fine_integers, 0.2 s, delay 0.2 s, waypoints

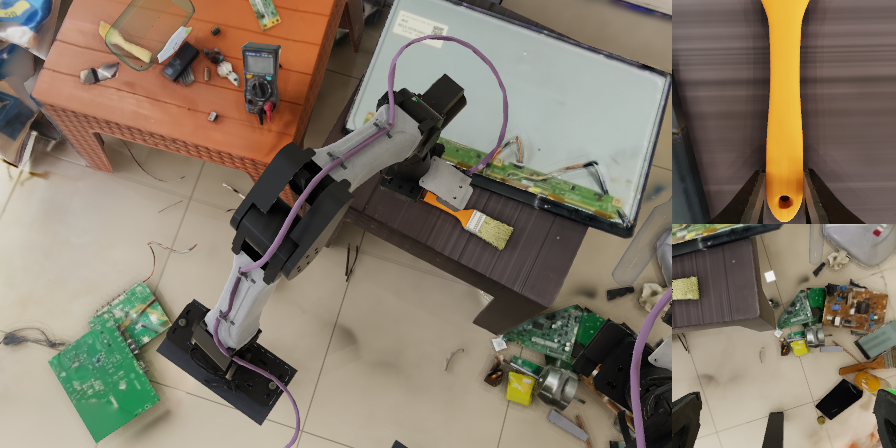R 271 -244 276, 45 0 -89, -1 -100 -1, 90. L 396 95 17, 1 -25 -97, -100 -8 1, 19. Camera 53 29 1021, 21 14 -97, 56 -83 0
27107,-24409,27588,-30515,193,-7214,8960,39647,9460,1750,21733,-19975,2665,1853

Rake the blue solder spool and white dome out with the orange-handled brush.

27105,-24409,27589,-30515,192,-7215,8960,37002,8815,4752,21723,-19987,2765,1480
